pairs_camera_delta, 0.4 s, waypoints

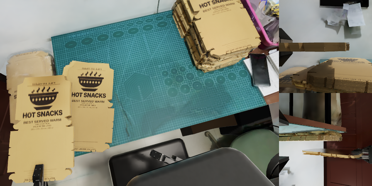R 55 240 726, -91 -40 13, -1 -28 -96, 56. L -350 269 648, -10 -96 26, 1 26 97, 13. Camera 814, 0 -27 -96

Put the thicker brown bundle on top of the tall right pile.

R: position x=-90 y=-4 z=+7 rotation rx=+0.2 ry=-0.9 rz=-1.0 grip=-1 | L: position x=-60 y=+10 z=-21 rotation rx=+1.0 ry=-0.7 rz=-0.4 grip=-13
